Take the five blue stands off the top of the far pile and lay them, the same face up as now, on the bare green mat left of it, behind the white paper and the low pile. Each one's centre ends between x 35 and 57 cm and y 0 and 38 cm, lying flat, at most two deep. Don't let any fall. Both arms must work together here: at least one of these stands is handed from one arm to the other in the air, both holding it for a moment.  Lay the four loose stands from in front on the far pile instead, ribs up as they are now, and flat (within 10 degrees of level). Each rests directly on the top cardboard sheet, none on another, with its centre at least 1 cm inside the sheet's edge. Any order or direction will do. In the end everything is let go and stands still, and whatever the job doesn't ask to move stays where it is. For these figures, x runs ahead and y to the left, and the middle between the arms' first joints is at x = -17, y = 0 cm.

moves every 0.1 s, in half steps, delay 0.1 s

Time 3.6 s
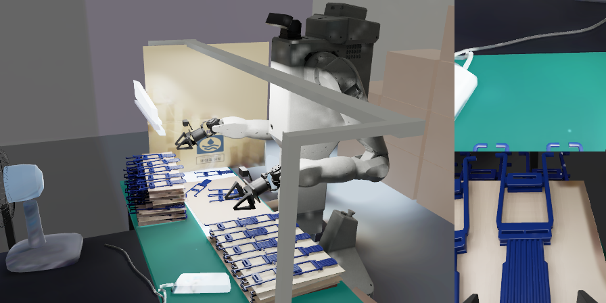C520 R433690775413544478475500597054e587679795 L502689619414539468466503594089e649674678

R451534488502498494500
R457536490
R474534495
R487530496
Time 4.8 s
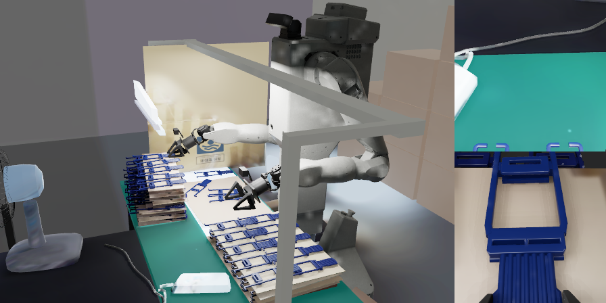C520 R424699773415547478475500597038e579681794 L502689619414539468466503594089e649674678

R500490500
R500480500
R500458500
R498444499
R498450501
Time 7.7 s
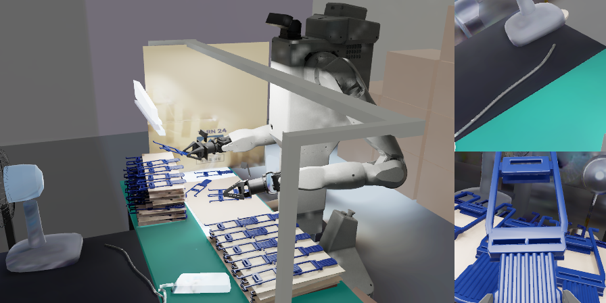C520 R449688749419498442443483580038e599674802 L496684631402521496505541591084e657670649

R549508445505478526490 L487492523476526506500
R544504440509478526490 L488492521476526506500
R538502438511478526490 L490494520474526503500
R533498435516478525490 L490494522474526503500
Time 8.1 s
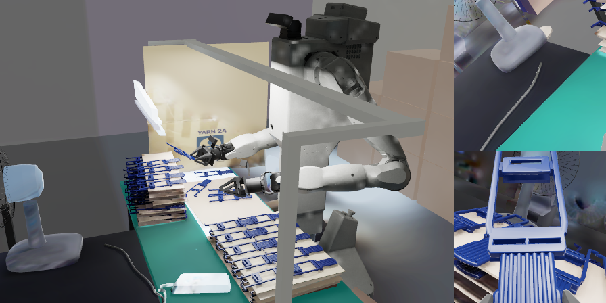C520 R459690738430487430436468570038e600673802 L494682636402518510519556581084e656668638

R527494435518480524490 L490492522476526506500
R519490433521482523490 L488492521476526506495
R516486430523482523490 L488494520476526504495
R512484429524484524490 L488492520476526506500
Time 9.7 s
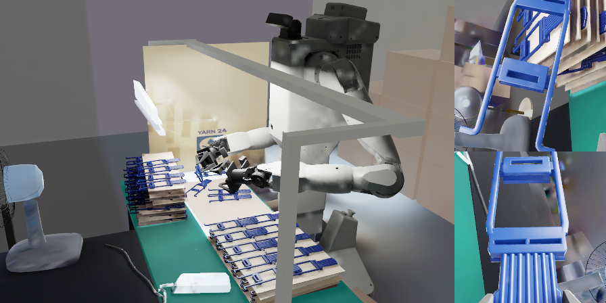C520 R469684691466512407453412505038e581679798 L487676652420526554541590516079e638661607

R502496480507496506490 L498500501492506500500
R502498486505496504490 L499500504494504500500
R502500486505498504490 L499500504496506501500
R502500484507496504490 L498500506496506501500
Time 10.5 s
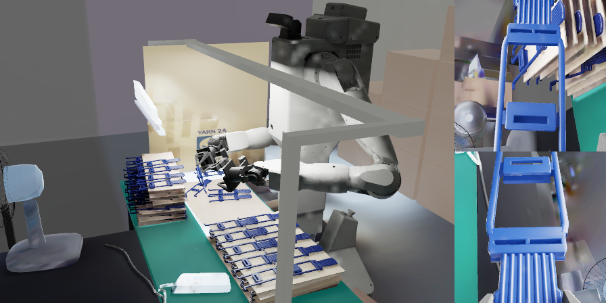C520 R469682685469517407459409497038e577680796 L486676654423529557540591507079e635660604

L502504501
L502504501
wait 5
L490504514
L478508527
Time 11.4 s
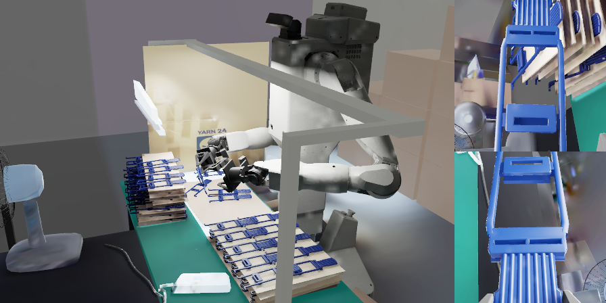C520 R470682685469518407459409496038e577680796 L486676654424530558540591506079e634661604

L465510544
L460506547500498500500
L469502537
L470500525
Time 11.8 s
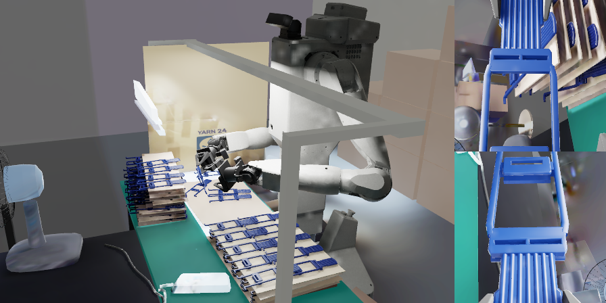C520 R470682685469518407459409496038e577680796 L480679664425531558541591505079e628666609

L472506517
L473508515
L477504516
L482502513500498500500
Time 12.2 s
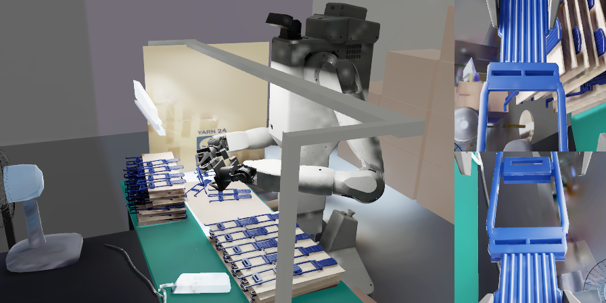C520 R470682685469518407459409496038e577680796 L477681666425531558541591504079e624668611

L488500507
L488500505
L486504504
L484506504
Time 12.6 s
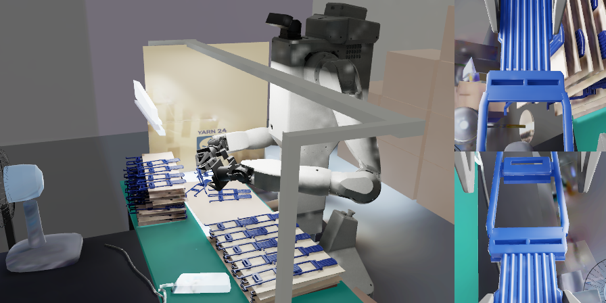C520 R470682685469518407459409496038e577680796 L474682667424532557541591504079e622670613

L482504503
L489500503
L493498502
hold
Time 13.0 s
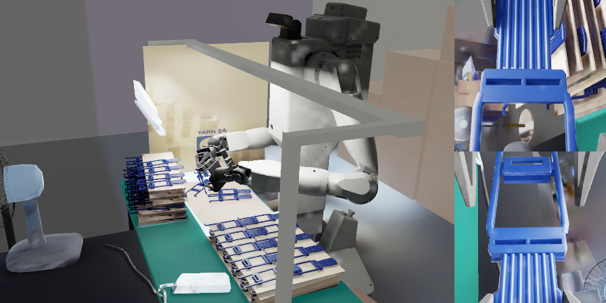C520 R470682685469518407459409496038e577680796 L472682668424532557541591504079e620671614

L499498502500498500460
L499498502500498500460
L499500502502500501465
L498498501502500501474
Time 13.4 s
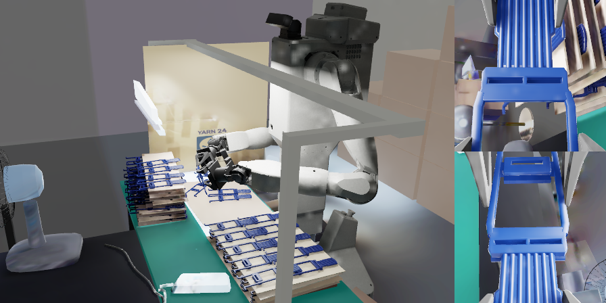C520 R470683685469518407459409496038e577680796 L472683667424532556541591504057e620671614

L499498502500500500474
L499498502500500500474
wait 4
R500498500499498502525
R500500500499498502525
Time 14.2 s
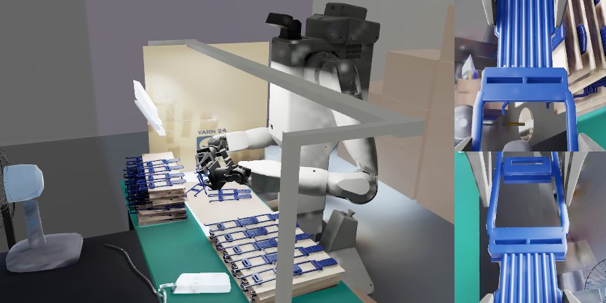C520 R470683685469518407459409496039e577680796 L472683668424532556541591504057e620671614

R500500500500500500522
R498502501502502501505
hold
hold
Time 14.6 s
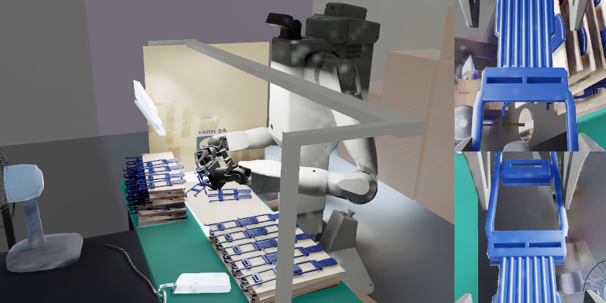C520 R470683685469518407460409496061e577680796 L472683668424532557541591504057e620671615

hold
R514494510
R526486520499500498500
R518488538495508490500 L496508491504494499490
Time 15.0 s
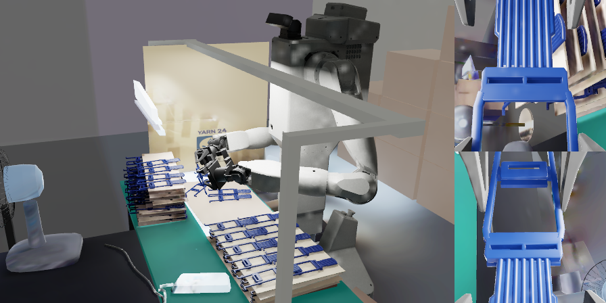C520 R471681685469517406460408496061e578680797 L472683668424532557541591504057e620671615

R501498556492516483500 L490514483507490496490
R484504556491520479500 L480526467515480492490
R479508544490520478500 L475540457520472489490
R473506536489520480500 L474546453522468488490
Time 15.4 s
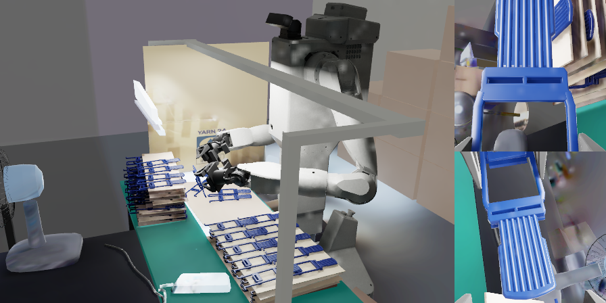C520 R470680695461516409450413506061e584678800 L469685663420531551543589514057e620672617

R471504535488518482500 L477548456522470488490
R468506541488518482500 L473544455522470488490
R468508541489520480500 L472542452522470488490
R472512540491520479500 L471542454522470488490
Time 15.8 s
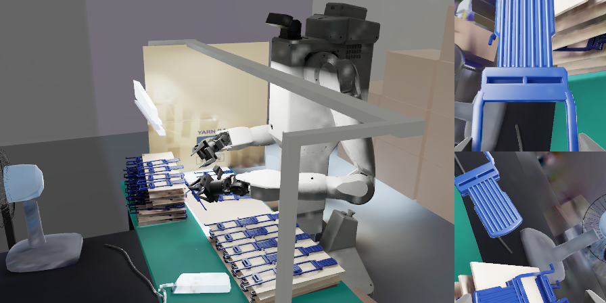C520 R463680703451514414442421520061e587678798 L463694653413532538546581537057e619676625

R474508538489518480500 L471542454522470488490
R474506540488518482500 L473544455522470488490
R474506540489520480500 L474540453522470490490
R476508539489518480500 L474540453522470490490
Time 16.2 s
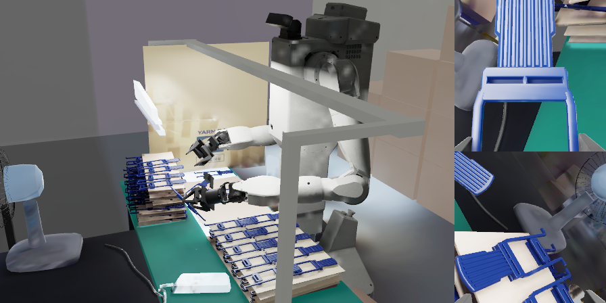C520 R457681712441516421435433535061e590678795 L458703642409535523542568560057e616680634

R478506541489518480500 L474540453522468488490
R477506543489520480500 L474538453522468488490
R479506544489520480500 L476534454522470490490
R482504541488518482500 L476534452522470490490
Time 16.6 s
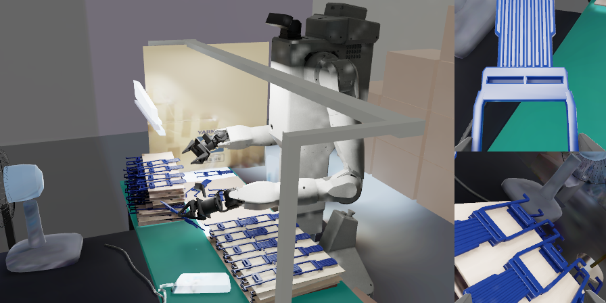C520 R452682720434518427433443547061e592679792 L454711633409540511534556575057e611682641

R484502543488518482500 L479534450522470490490
R483502545489518480500 L483534451522470490490
R485502544489518480500 L485532452522470490490
R487502544488520482500 L489530451522470488490
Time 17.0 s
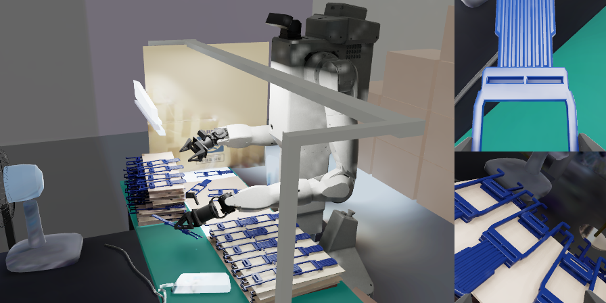C520 R448683730427523436433458561061e594679788 L451718621412548497519540590057e604684649

R489502545488520482500 L491528452522470488490
R491502547488518482500 L495526451522470490490
R490502549488518482500 L500524450520470489490
R493502548488520482500 L508524448520470487490
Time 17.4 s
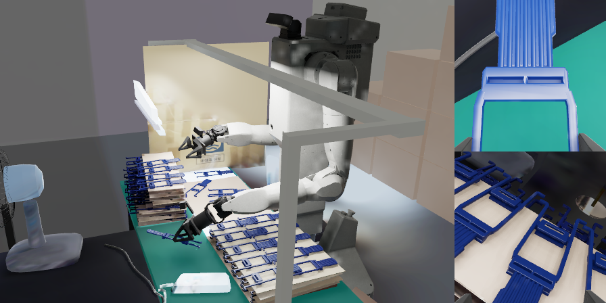C520 R445683740422528444438471573061e595680784 L450724610419556487501525597057e597684654

R493500546489520480500 L515520448522470488490
R493500546488518482500 L522514444522470490490
R492498550488518482500 L528512446520470489490
R491500545488518482500e494502498 L529514448520472489490
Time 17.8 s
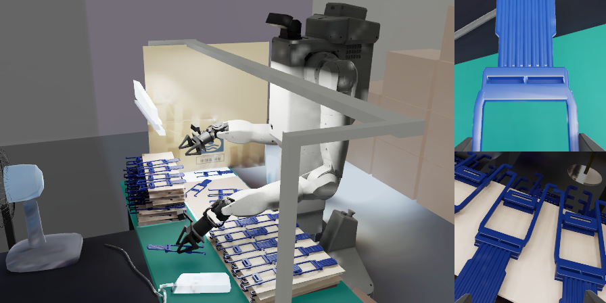C520 R445684749419534452444483581061e596680781 L454727600426565480484512598057e592684657

R492500535489516487500e495502503 L523512457519476491490
R494502529495512490500 L515508469512482493490
R495502526496508493500 L508514479508488494490
R496500522495508495500 L506522487507492496490
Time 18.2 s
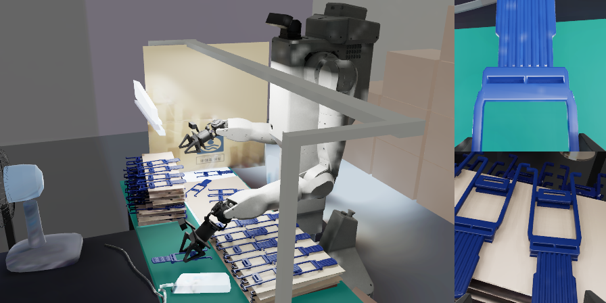C520 R444685755419539457451493587061e596680781 L459729591434571477470503595057e588684660

R495502517495508495500 L507526491505494497490
R496504513495506495500e497500510 L509522490503494497490e500500492
R497502510497504495500e498498516 L506516493e503500488
R499504512 L503516497
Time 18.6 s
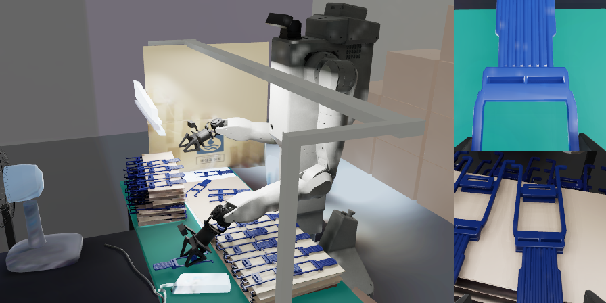C520 R443685758418541460455497589061e595680780 L460734590436573477466500594057e587683660

R499508510499504498500 L503514490
R500510508 L502516492
R499510510497504497500e500498508 L502514494
R498506508e499498510 L502508494
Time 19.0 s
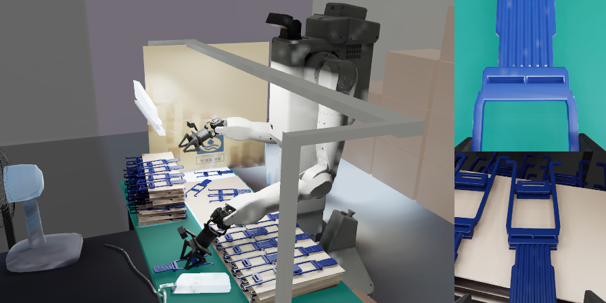C520 R442686760418541460456499590061e594680781 L460737590436574478466499594057e587683659

R498504506 L502504494
R501502502 L502500494
R501502502 L502500494
L502500494
L502500494
L501500496
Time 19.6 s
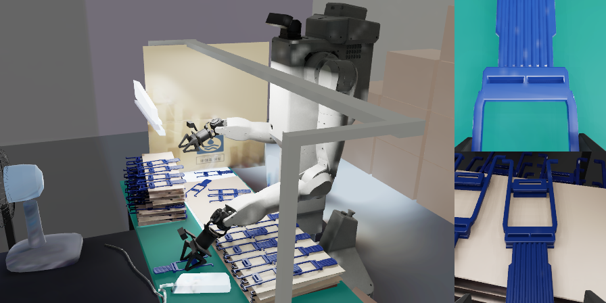C520 R442686760418542461457500590061e594680782 L460737590436574477466500594057e587683659

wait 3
L501506498
L501512498
L500512500
L502514501
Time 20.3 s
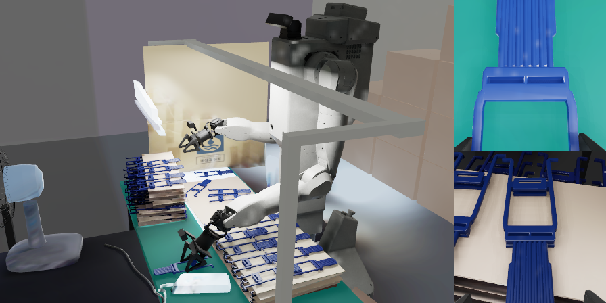C520 R442686760418542461457500590061e594680782 L460739590436574477466500594057e586683659

L499514502
L500512500
L500500500
L500500500
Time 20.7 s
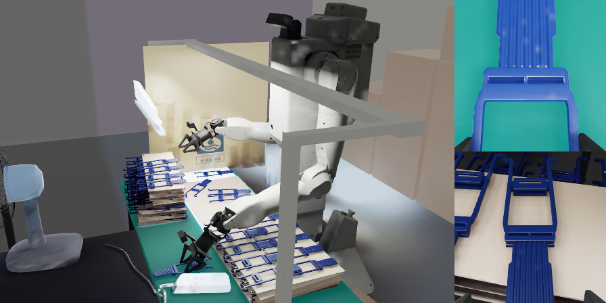C520 R442686760418542461457500590061e594680782 L460740589436573477466500594057e586683658

hold
hold
hold
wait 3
R489508495502500499500 L500500500499500502514
